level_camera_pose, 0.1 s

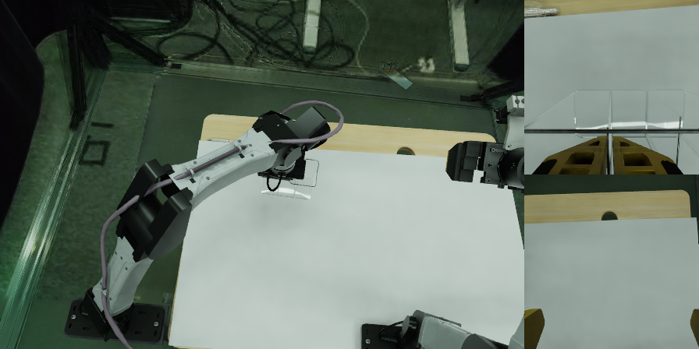R 385 600 296, 6 87 50, 100 -1 -10, 94. L 52 838 400, 4 96 27, 99 0 -14, 2. Camera 923, 1 91 42, 100 -1 0
R596650324506587550600499490094 L513709350504596527599500486002

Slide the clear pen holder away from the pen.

L513710349503596528599501487017
